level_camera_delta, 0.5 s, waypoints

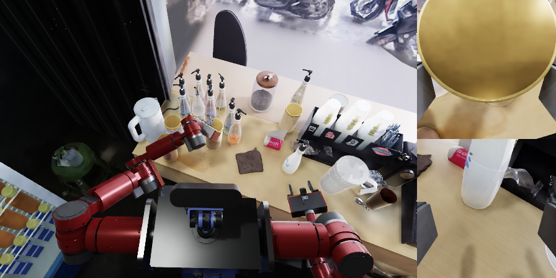R 437 1136 408, 1 37 93, 95 -29 10, 78. L 5 1023 651, 30 87 40, 80 -1 -60, 76. Camera 1232, 0 86 51, 100 0 0

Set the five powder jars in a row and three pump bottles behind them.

L408513420506467503480
